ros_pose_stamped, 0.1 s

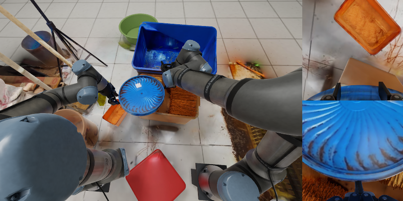R 525 -53 309, -19 34 -92, 94 33 -7, 0. L 416 254 316, 0 -25 -97, 95 31 -8, 60. Camera 71 -3 1015, 44 5 -89, 6 -100 -3
right_pose: {position: {x: 0.5252, y: -0.0530, z: 0.3089}, orientation: {x: -0.573, y: -0.795, z: -0.083, w: 0.180}}
right_gripper: {position: 0.0000}
left_pose: {position: {x: 0.4159, y: 0.2539, z: 0.3155}, orientation: {x: 0.578, y: 0.806, z: -0.103, w: 0.077}}
left_gripper: {position: 0.0604}

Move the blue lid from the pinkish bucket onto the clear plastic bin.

right_pose: {position: {x: 0.5295, y: -0.0708, z: 0.3111}, orientation: {x: -0.582, y: -0.788, z: -0.087, w: 0.181}}
left_pose: {position: {x: 0.4287, y: 0.2358, z: 0.3158}, orientation: {x: 0.588, y: 0.798, z: -0.108, w: 0.078}}
left_gripper: {position: 0.0598}
